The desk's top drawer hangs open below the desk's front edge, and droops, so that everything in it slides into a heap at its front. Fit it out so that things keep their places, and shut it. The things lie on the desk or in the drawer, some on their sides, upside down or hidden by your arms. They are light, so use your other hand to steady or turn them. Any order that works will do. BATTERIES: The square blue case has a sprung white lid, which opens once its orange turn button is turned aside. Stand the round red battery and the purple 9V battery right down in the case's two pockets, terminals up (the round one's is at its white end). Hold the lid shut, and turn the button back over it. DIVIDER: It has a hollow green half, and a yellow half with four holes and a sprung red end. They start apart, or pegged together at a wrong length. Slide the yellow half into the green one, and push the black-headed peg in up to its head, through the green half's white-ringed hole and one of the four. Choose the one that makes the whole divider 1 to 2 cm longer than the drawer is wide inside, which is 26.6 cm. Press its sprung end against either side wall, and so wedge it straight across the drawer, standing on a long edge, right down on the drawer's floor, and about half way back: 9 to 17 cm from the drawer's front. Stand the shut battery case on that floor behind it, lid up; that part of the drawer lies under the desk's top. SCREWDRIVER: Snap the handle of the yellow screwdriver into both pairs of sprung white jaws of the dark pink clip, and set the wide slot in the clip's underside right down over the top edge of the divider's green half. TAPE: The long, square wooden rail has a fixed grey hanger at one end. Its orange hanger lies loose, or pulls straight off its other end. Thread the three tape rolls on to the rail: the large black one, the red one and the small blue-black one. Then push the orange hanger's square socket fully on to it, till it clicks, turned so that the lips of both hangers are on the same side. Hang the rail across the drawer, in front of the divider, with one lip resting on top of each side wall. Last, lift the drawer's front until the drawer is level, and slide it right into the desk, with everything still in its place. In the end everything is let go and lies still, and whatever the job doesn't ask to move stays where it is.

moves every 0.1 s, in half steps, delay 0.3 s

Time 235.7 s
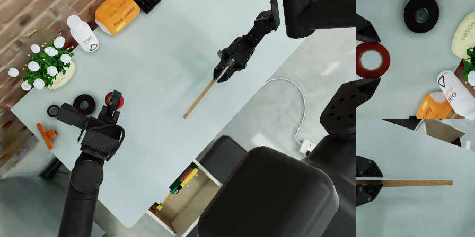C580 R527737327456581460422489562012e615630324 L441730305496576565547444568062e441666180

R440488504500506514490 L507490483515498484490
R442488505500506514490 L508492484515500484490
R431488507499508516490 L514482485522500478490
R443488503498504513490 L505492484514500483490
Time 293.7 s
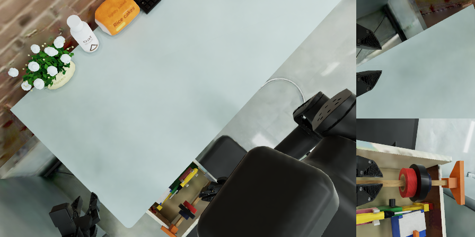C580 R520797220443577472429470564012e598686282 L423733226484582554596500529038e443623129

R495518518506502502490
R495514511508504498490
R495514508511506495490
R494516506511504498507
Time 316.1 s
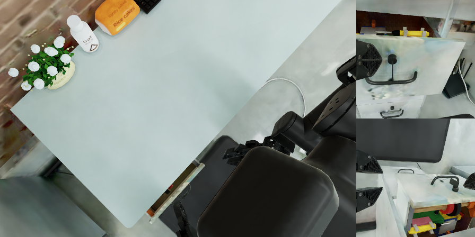C580 R543780258441579485432462562025e618661305 L495786216470559575546578457000e480677137

L459510523
L473510508
L479512503
L482514502
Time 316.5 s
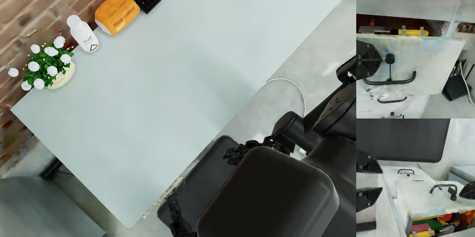C580 R543780258441579485432462562025e618661305 L488786222471559575546577457000e477677139

L479512503
L481510500
L486512496
L487512494
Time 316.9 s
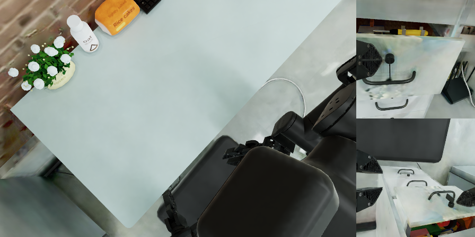C580 R543780258441579485432462562025e618661305 L484786226471559575546577457000e476677141

L488512492
L487512494
L487514494
L487512494
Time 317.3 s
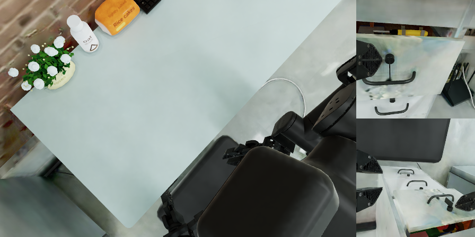C580 R543780258441579485432462562025e618661305 L482786228471559575546578457000e475678142

L491512489
L495512485
L498512484
L498514484
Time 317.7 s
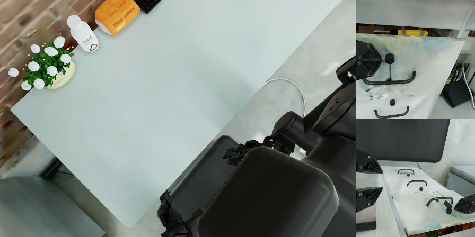C580 R543780258441579485432462562025e618661305 L480786230471559575546578457000e474678142

L498514484
L500510486
L500510486
L499510487
L500510488
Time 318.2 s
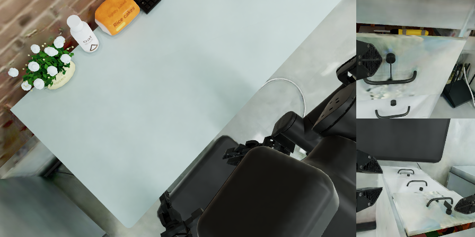C580 R543780258441579485432462562025e618661305 L480787230470559575546578457000e474678142

L502510487
L500510486
L499510487
L500510488
L502510487
L500510486
L521500468
L541492448
L559492436495500497500
L552500446493502496500
L544500455495502497530
L539500456495500497530
L541502455493500496524
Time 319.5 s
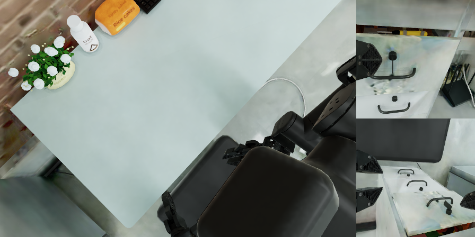C580 R543780258441579485432462562025e618661305 L485783224469559575545578457000e475676139

L535502461495502497509
L532504466
L528506468
L527506470
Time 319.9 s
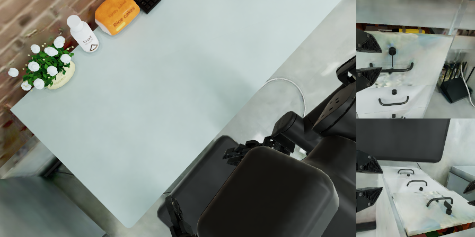C580 R543780258441579485432462562025e618661305 L490781219469559575546578457028e477675136

L524506470
L524506470
L524504470
L522506474
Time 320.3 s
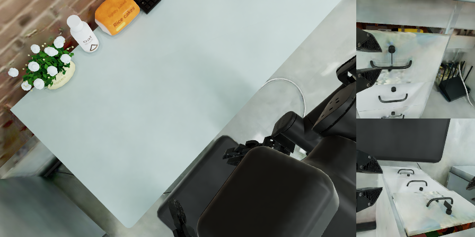C580 R543780258441579485432462562025e618661305 L492780217470559575546578457029e477674135

L517508478
L513510480
L512510482
L512510482
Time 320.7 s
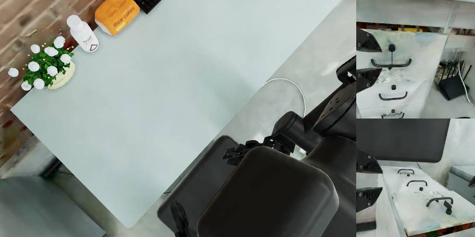C580 R543780258441579485432462562025e618661305 L494780215470559575546578457029e478673134

L513510480
L513510480
L512510482
L512510482
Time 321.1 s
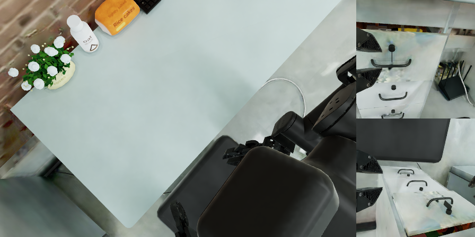C580 R543780258441579485432462562025e618661305 L494780215470559575546578457029e478673134

L513510480
L513510480
L512510482
L512510482
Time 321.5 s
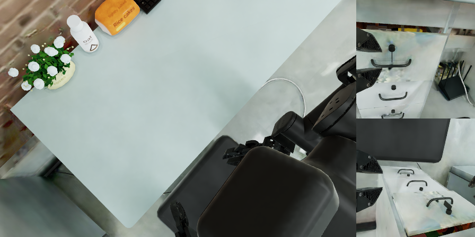C580 R543780258441579485432462562025e618661305 L494780215470559575546578457029e478673134

L513510480
L513510480
L512510482
L512510482
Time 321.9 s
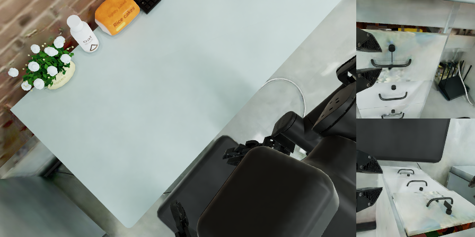C580 R543780258441579485432462562025e618661305 L494780215470559575546578457029e478673134

L513510480
L513510480
L512510482
L512510482
L513510480
L513510480
L512510482
done
